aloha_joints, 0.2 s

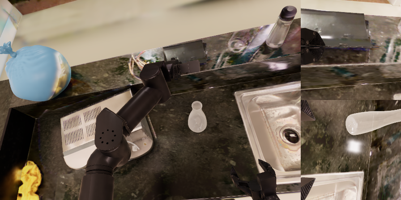R joints 59 -11 -4 -142 -6 22 2, 263 -237 121, 80 10 -59, 14 -99 3, 103. L joints 96 179 84 -41 17 26 -31, 726 -45 229, 58 -28 -77, -80 2 -61, 3. Camera 148 -28 1048, 45 16 -88, -8 -97 -22
[1.675, 3.130, 1.474, -0.716, 0.298, 0.453, -0.544, 0.03, 1.030, -0.196, -0.068, -2.474, -0.108, 0.392, 0.042, 1.00]

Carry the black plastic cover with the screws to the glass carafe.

[1.684, 3.130, 1.490, -0.716, 0.284, 0.454, -0.548, 0.00, 1.030, -0.196, -0.068, -2.474, -0.108, 0.392, 0.042, 1.00]
